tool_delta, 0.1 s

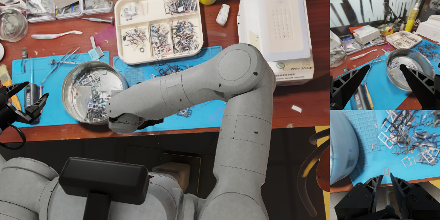R -207 985 93, 0 100 0, 99 0 -11, 25. L -528 843 179, 40 59 70, 87 -1 -48, 82. Camera 1019, -14 98 12, 99 14 0

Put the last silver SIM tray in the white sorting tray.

R500499513499500499501
